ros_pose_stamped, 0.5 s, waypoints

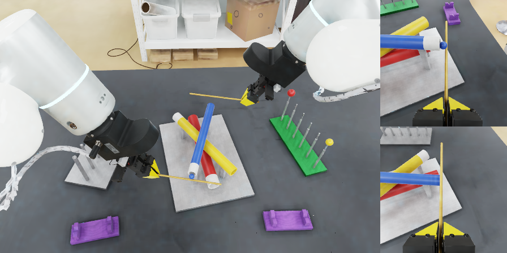R 680 -128 120, 9 48 -87, 98 -20 -1, 3. L 491 104 87, -9 -48 -87, -98 20 -1, 4. Camera 183 23 592, 66 -1 -75, -2 -100 -1
right_pose: {position: {x: 0.6800, y: -0.1283, z: 0.1195}, orientation: {x: -0.752, y: -0.609, z: -0.191, w: 0.164}}
right_gripper: {position: 0.0034}
left_pose: {position: {x: 0.4911, y: 0.1044, z: 0.0867}, orientation: {x: 0.612, y: -0.750, z: 0.162, w: 0.192}}
left_gripper: {position: 0.0036}

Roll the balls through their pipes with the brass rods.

right_pose: {position: {x: 0.6893, y: -0.1303, z: 0.0998}, orientation: {x: -0.752, y: -0.609, z: -0.194, w: 0.162}}
right_gripper: {position: 0.0000}
left_pose: {position: {x: 0.4910, y: 0.1042, z: 0.0866}, orientation: {x: 0.612, y: -0.750, z: 0.162, w: 0.192}}
left_gripper: {position: 0.0000}
